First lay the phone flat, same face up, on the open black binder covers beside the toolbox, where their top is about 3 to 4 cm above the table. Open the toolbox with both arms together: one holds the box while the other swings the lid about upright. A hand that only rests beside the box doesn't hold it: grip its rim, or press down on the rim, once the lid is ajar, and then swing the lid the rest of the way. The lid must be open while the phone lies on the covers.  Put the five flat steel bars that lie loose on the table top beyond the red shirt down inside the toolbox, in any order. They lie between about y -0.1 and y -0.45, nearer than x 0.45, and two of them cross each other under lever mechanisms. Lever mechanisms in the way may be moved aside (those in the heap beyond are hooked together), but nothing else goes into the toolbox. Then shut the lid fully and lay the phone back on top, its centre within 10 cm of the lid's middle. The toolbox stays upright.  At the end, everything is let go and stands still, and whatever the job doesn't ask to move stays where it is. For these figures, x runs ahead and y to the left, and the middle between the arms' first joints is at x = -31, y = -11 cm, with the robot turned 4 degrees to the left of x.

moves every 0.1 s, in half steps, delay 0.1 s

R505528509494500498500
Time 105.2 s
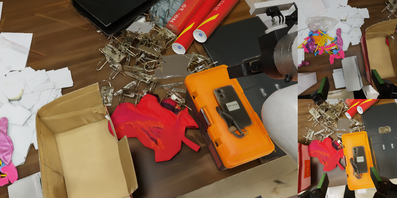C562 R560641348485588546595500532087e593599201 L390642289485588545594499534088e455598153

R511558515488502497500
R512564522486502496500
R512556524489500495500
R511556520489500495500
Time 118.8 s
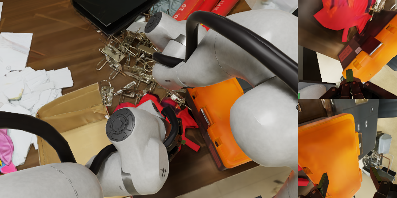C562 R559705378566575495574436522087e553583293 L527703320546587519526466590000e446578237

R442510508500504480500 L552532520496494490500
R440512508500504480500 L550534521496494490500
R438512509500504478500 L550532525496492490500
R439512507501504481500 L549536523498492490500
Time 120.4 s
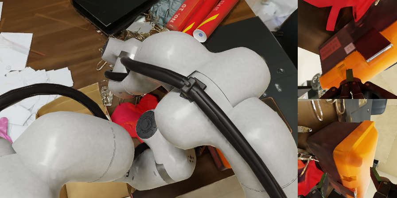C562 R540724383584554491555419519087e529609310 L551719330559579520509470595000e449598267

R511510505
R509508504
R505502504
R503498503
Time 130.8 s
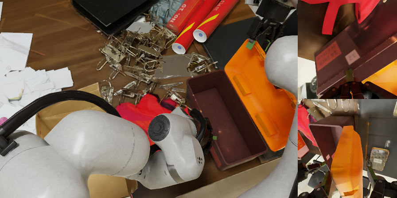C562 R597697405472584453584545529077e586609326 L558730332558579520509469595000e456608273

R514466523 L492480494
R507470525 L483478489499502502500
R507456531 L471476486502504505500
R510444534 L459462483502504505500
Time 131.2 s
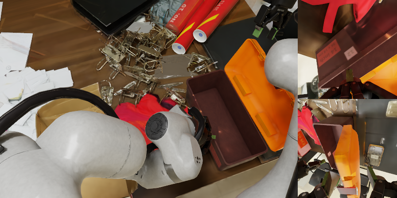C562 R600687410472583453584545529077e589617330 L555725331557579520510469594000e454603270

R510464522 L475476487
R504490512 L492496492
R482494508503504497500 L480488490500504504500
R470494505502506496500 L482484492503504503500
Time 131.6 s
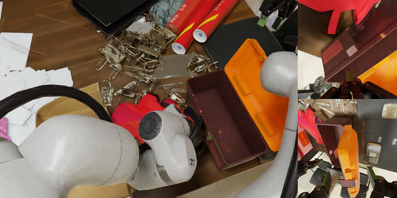C562 R601680414471584453584545529077e594632335 L550721329556581520513468594000e452597265

R451498503505508493500e452368460 L466468484501504507500
R449502498508510492500 L465474481501504507500
R443514491506510492500 L450464479502506510500
R441530486505510493500 L451460477503508508500
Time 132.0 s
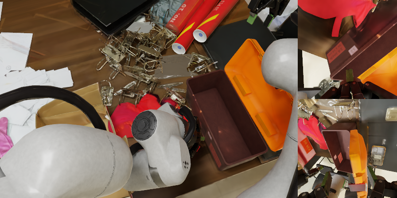C562 R591679415472586458588540525077e586613329 L543715326552583520517467593000e450590257

R443536485505508493500 L451464477503508508500
R442530484505510493500 L450466479503506508500
R440526484506510492500 L448466478502506510500
R443530485507510494500 L448466478502506510500
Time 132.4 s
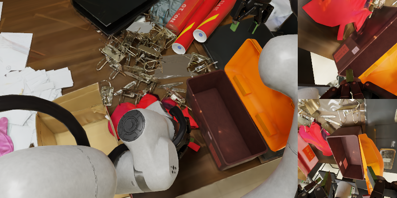C562 R579685412474589462591535520077e579602322 L532707322548586520524465591000e447581244

R442530484507510494500 L447468482502508510514
R442530484507510494500 L444470483502508510500
R441530486506508492500 L446472484502508510500
R439530485506508492500 L446472484504508510500
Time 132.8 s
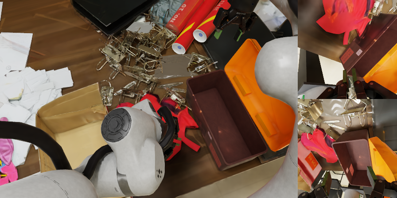C562 R566691409476592468594530515077e573595315 L520700319542588520531465588013e446576229

R443528487507510494500 L443474485504508510500
R445528486507510494500 L443476487502508510500
R443528485507510494504 L442476489502508510511
R439528485506510492500 L441478491504510510511
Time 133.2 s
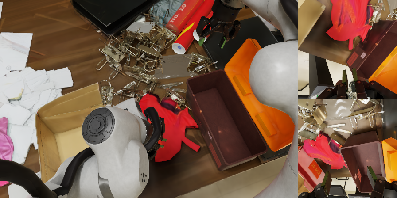C562 R553696406478594473596525510077e569591311 L509694316536591521538465585016e446573215

R443528485505508493500 L439482490504508510509
R443526485505508493500 L440480488502508510510
R444528488507510494500 L439480490504510512510
R443528487508510492500 L440480492504508512508
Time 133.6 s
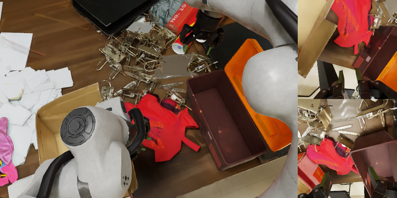C562 R540702403481596478598521505081e564589308 L496690315530593522546465582032e446573203

R443528485506508492500 L441480491504508510510
R443526487506508492500 L439480490504508510511
R444526488507510494500 L438480492502508510508
R443530487507510494500 L441482491502508512510
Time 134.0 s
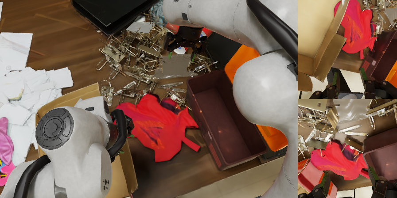C562 R528708400485597483599515499081e560589306 L483685313524594524553467578047e446575193

R443530485505510493500 L440480492504510512510
R444526490506508492500 L440480492504508510508
R444528490508508492500 L441480491504508510510
R442530489508510492500 L437482491504510512510
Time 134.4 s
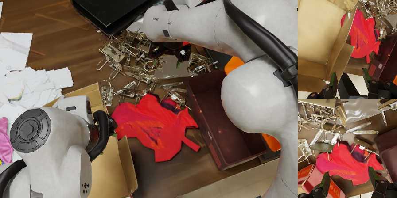C562 R515713396488598487599511493081e555589305 L470680312517595526560469574058e446577185

R444530488505510493500 L438480492504508510508
R442528489505508493504 L441480491502508510510
R443528491505508493500 L439480490502508512510
R444528490508510492500 L440480492504508512508
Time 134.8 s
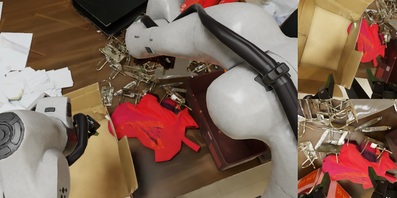C562 R503719393492599491599507487083e548592305 L457676310511595528567472569073e447579178

R441530491508510492500 L440480492504508510510
R443530491508510492500 L439482490504510510511
R445528492505508493500 L438480492502510510508
R457542495505506493500 L467488495502504505500
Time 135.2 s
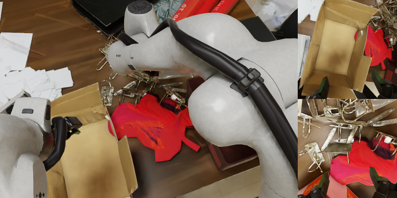C562 R490725390497600496598503480085e541595305 L444671309505595531573475564088e449582173

R467554497504506495500 L494500498
R472556499504506495500 L504504500
R482532501
R494522504
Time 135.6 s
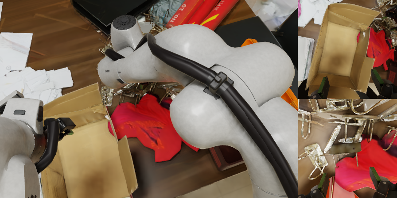C562 R483735388500600498597500476085e535601308 L441671308504595531573476563088e449583172

R503526503
R501536503
R495530502
R497518503
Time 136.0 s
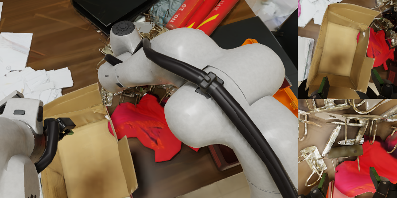C562 R483740389501600499597499476085e533604309 L441671308504595531574476563088e449583172

R499514502
R497516501
R497518501
R497516503
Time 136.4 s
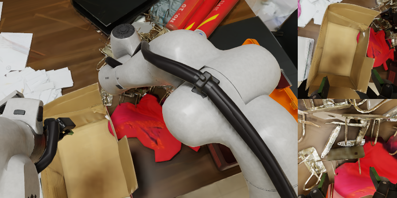C562 R483743388501600499597499476085e532606310 L441671308504595532574476563088e449583172

R498514504
R497508503 Le509500504
R497504501 Le509500504
hold
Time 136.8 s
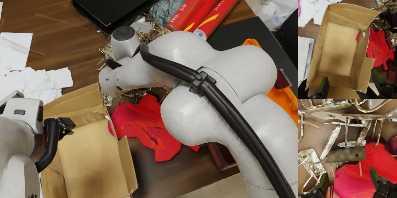C562 R483745389500600499597499476085e531607311 L441671308504595531574476563088e450583172

hold
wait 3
R494514498
R491526496500498500500
R492532499
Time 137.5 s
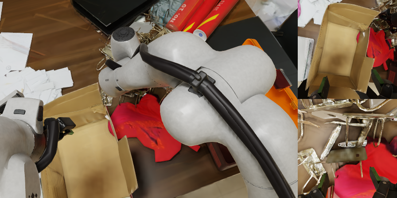C562 R482747388500600499597500476085e531608311 L441671308504595531574476563088e450583172

R497526503
R499516502
R500510500
R500510500
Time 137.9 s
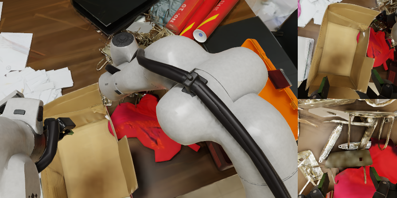C562 R481752388500600499597499477085e529612313 L441671308504595531574476563088e450583172

R499512502
R497516501
R497512501
R499506502
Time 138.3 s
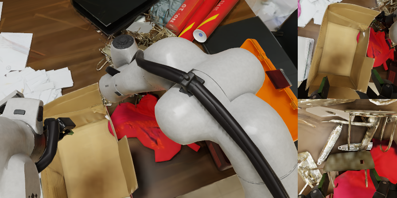C562 R481755388500600499597499477085e529613313 L441671308504595531574476563088e450583172

R499504502
R500504500500500500467
R500502500500500500467
R499498502500500500469
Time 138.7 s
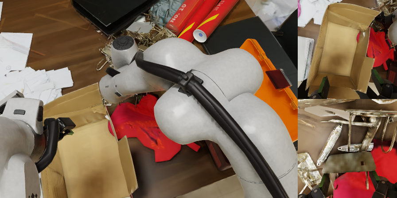C562 R481756388500600499597499477080e529614314 L441671308504595531574476563088e450583172

R500498500500500500475
R500498500500500500476
R500498500500500500476
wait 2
R501488498
R501476498
R501434498
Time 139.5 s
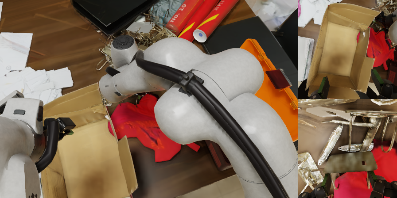C562 R481754388500600499597500477076e529612313 L441671308504595531574476563088e450583172

R503400497
R513396469500500500490
R524418443
R529464430501500503490
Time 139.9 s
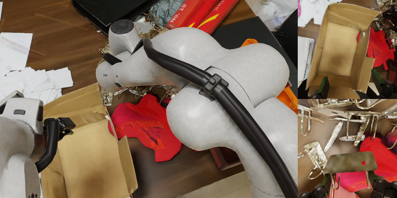C562 R482735385499600498597500477076e534601306 L441671308504595531574476563088e450583172

R527484435
R525496439503500503490
R522492438
R522488436503500503490
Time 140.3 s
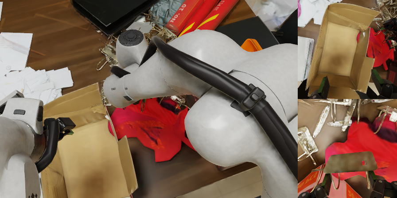C562 R488731371498600499597502477076e540591297 L441671308504595531574476563088e450583172

R524488438
R524490438503502503490
R522490436
R524490436500500504490
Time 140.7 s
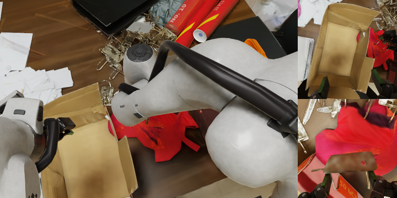C562 R492729357496600500597504477076e545584290 L441671308504595531574476563088e450583172

R524488438
R524488438503500503490
R522490438
R522490436503500503490
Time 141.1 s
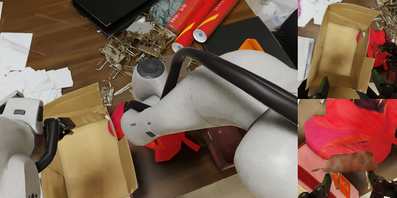C562 R497727344494600500597506477076e552579282 L441671308504595531574476563088e450583172

R524488438
R523488440500500504490
R522488438
R522490436503500503490
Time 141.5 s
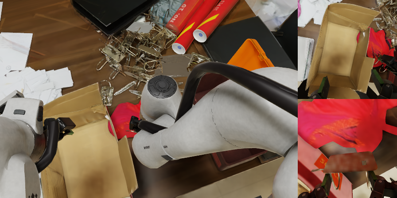C562 R502725331492600500597508477076e560575274 L441671308504595531574476563088e450583172

R522490438503502503490
R522502438502502505490
R521512439
R520518441502500505490
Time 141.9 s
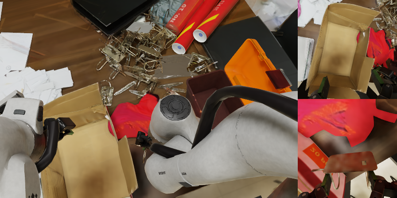C562 R507724317490599501597510477076e566573266 L441671308504595531574476563088e450583172

R514534456
R509554469
R506564481
R500566494
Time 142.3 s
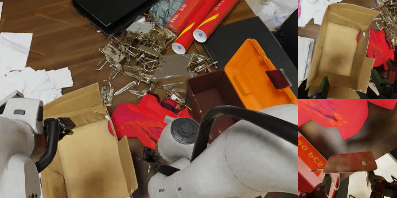C562 R511732308488599501597512477076e562574267 L441671308504595531574476563088e450583172

R496568498e380546543
R501580498e376558563
R501574492e393554559
R497572486e403556555
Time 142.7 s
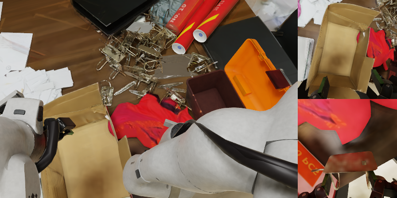C562 R511741309487599502596513477076e546579273 L441671308504595531574476563088e450583172

R497564486e420552541
R498552495e435544525
R497536501
R498520504
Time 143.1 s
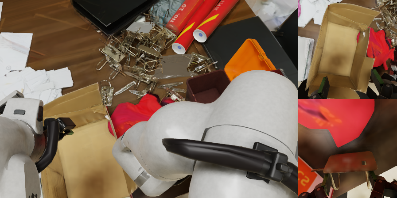C562 R510752307488599501596512477076e532587279 L441671308504595531574476563088e450583172

R500514500
R501516503
R501516503
R501510503
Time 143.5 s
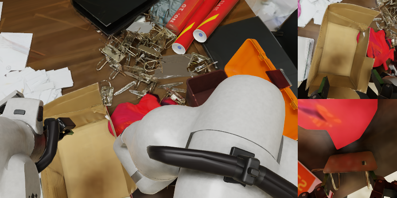C562 R510755307487599501596513477076e528590279 L441671308504595531574476563088e450583172

R499508502
R501508503
R502508501
R502506501
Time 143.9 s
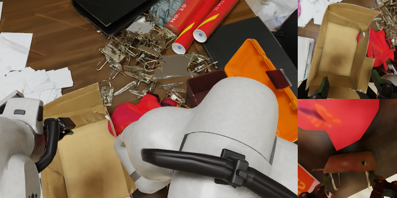C562 R510756307487599501596513477076e526591279 L441671308504595531574476563088e450583172

R499502502501500498514
R501502503501500498511
R501502503501500498511
R502502501501500498505
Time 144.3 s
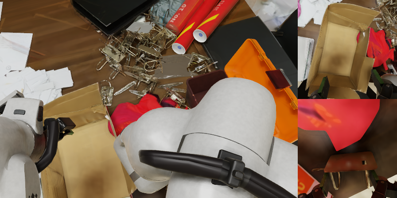C562 R510757307487599502596513477084e526591279 L441671308504595531574476563088e450583172

hold
hold
hold
hold
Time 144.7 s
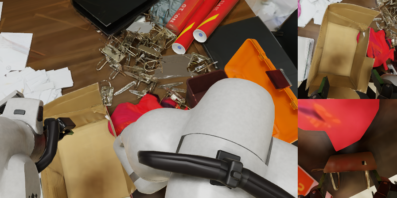C562 R510757307488599502597512477087e527591279 L441671308504595531574476563088e450583172

hold
R502468501
R500436500
R496418524
R497430549500502500500
R498466566497504497500e549472486
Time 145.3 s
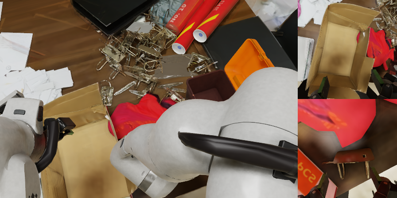C562 R510746311488599503596513477087e537584279 L441671308504595531574476563088e450583172

R489476578500504496500e527484492
R490482580500504496500e515492500
R497492581498504495500
R495498576498504495500
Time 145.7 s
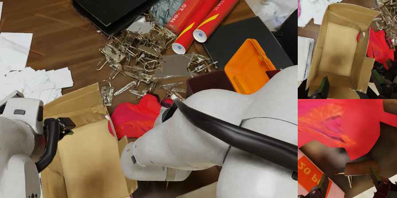C562 R508742325490599504596511474087e542582279 L441671308504595531574476563088e450583172

R490502565
R491502563502502496500
R494500567502504496500
R494500567499504497500
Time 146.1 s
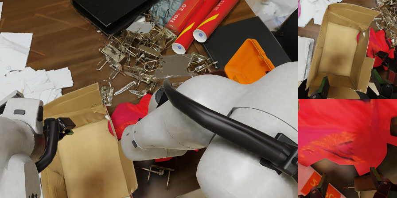C562 R506742340493600504596508472087e539584283 L441671308504595531574476563088e450583172

R491500563499504497500
R494502567
R493500564500502496500
R492500566500504496500
